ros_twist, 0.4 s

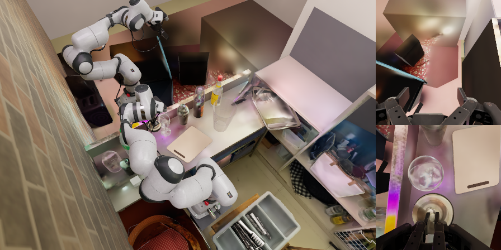R -58 57 224, 3 -2 -100, 8 -100 2, 13. L 349 531 417, 50 3 -87, 1 -100 -2, 90. Camera -283 -635 1368, 30 42 -86, 81 -58 0

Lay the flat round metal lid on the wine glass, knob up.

right_twist: {linear: {x: 0.000, y: 0.002, z: 0.002}, angular: {x: 0.00, y: 0.01, z: -0.01}}
right_gripper: {position: 0.000}
left_twist: {linear: {x: 0.000, y: 0.000, z: 0.000}, angular: {x: 0.00, y: 0.00, z: 0.00}}
left_gripper: {position: 0.090}
